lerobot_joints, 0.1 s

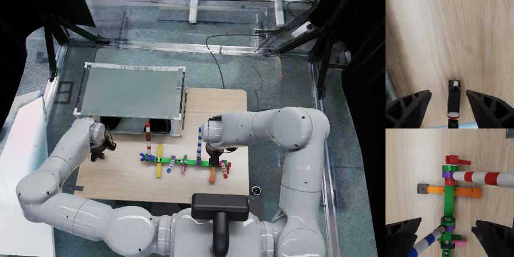R joints 28 -88 -53 -104 -82 -37 -15, 336 -9 168, 0 -1 -100, -100 1 0, 64. L joints 5 -14 27 -85 3 1 -56, 352 473 94, 2 7 -100, -99 17 -1, 41. Camera -23 53 1304, 38 2 -92, 5 -100 0
{"right_j1.pos": 28.1, "right_j2.pos": -88.2, "right_j3.pos": -53.4, "right_j4.pos": -103.6, "right_j5.pos": -82.4, "right_j6.pos": -36.6, "right_j7.pos": -14.7, "right_grip.pos": 81, "left_j1.pos": 5.3, "left_j2.pos": -14.0, "left_j3.pos": 27.2, "left_j4.pos": -84.6, "left_j5.pos": 3.3, "left_j6.pos": 1.0, "left_j7.pos": -56.1, "left_grip.pos": 53}

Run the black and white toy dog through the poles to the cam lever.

{"right_j1.pos": 28.1, "right_j2.pos": -88.2, "right_j3.pos": -53.4, "right_j4.pos": -103.6, "right_j5.pos": -82.4, "right_j6.pos": -36.6, "right_j7.pos": -14.7, "right_grip.pos": 83, "left_j1.pos": 5.2, "left_j2.pos": -13.6, "left_j3.pos": 27.9, "left_j4.pos": -86.2, "left_j5.pos": 6.6, "left_j6.pos": 3.0, "left_j7.pos": -56.0, "left_grip.pos": 53}
